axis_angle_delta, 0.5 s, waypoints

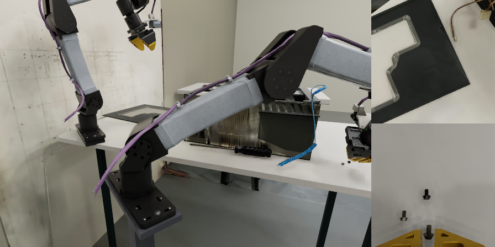R 530 -437 35, 45 35 -82, 59 -81 -2, 5. L 272 272 326, 47 0 -88, -2 -100 -1, 93. Camera -134 -599 289, 54 78 -30, 82 -57 0

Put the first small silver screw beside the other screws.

right position: -0.1 0.3 -2.7; rotation: 0.86 0.51 0.00 2.1; gripper: 0.1
left position: 0.0 0.0 0.0
